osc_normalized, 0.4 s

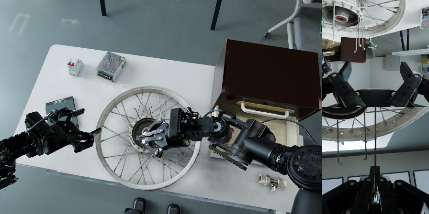R 317 92 220, -11 84 -54, -99 -7 9, 3. L 344 257 245, 68 -51 -53, 59 81 -1, 87. Camera 155 -5 950, 36 7 -93, 18 -98 0

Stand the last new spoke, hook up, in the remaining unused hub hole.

[-0.008, 0.008, -0.016, 0.000, 0.000, 0.000, 1.00, 0.000, 0.000, 0.000, 0.000, 0.000, 0.000, -1.00]
